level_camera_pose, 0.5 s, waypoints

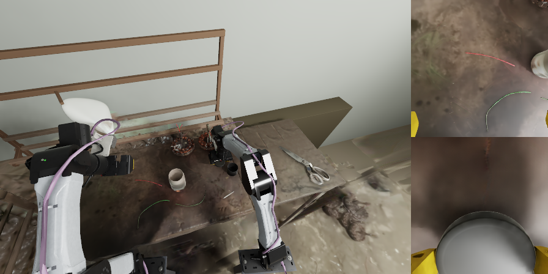R 75 795 505, -5 99 12, 97 2 24, 65. L -324 509 305, -4 87 49, 100 1 7, 94. Camera 817, 0 76 65, 100 0 0
R519699376495599512597502524065 L419627326496587549600501507094

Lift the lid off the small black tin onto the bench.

R518701376496599512597501524059
